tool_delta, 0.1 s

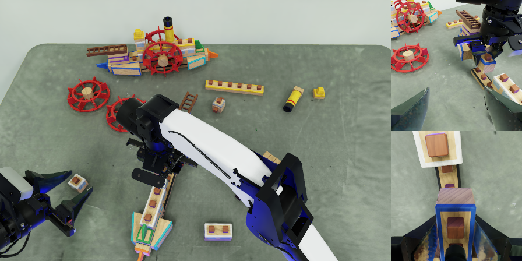R -75 640 342, 0 99 13, -94 -5 35, 31. L -237 535 243, 54 40 74, 81 0 -59, 59. Camera 715, 0 82 57, 100 0 0

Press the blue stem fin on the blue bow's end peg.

R499496520505495486469 L500500500500500500501
